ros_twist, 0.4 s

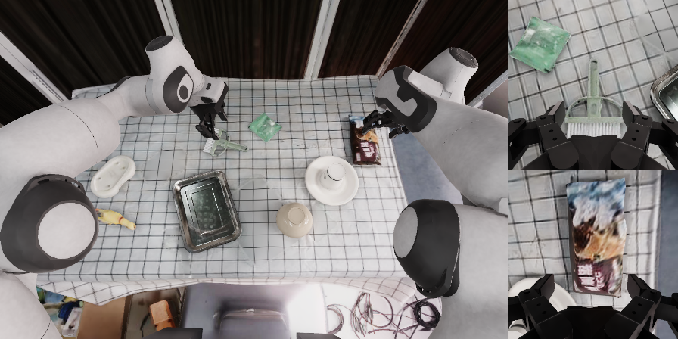R 694 -402 108, 0 17 -99, -5 -98 -17, 85. L 700 112 113, -9 -32 -94, -97 26 1, 67. Camera 222 -24 885, 39 2 -92, 4 -100 -1

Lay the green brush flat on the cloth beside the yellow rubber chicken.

right_twist: {linear: {x: 0.023, y: -0.037, z: -0.081}, angular: {x: 0.83, y: -0.03, z: 0.02}}
right_gripper: {position: 0.085}
left_twist: {linear: {x: -0.021, y: -0.047, z: -0.133}, angular: {x: 0.00, y: 0.00, z: 0.00}}
left_gripper: {position: 0.048}
